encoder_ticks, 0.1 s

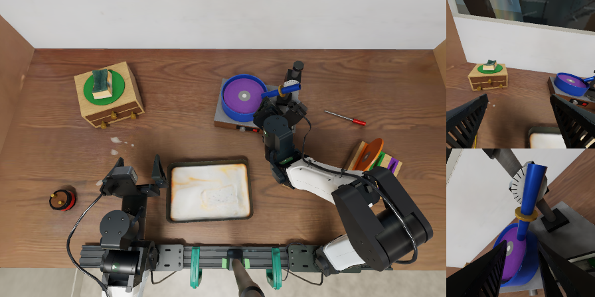R joints 29 101 40 41 29 55, 437 -105 139, 96 -4 -29, -23 -71 -67, 46. L joints -4 0 2 -6 -6 -7, 242 254 191, 100 5 -7, 6 -99 11, 94. Camera 64 35 786, 34 0 -94, 0 -100 0
2379,3200,2508,2518,2379,2669,46,1999,2051,2072,1980,1981,1969,94

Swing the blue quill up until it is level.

2348,3273,2587,2519,2377,2748,44,1999,2051,2072,1980,1981,1969,94
